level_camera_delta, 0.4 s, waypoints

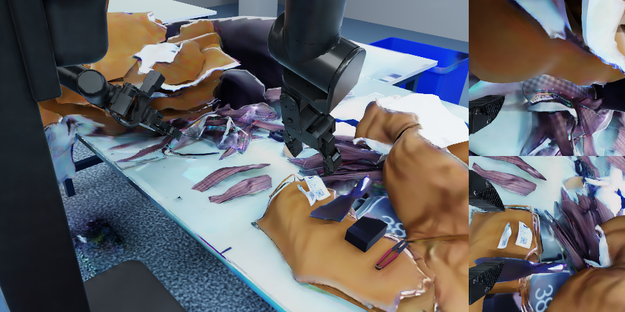R 167 459 758, 20 87 45, 72 18 -67, 72. L -203 627 1206, 43 71 55, 79 0 -61, 56. Camera 657, 0 51 86, 100 0 0

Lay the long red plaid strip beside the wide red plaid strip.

R500500500500500500501 L503510510501500500446
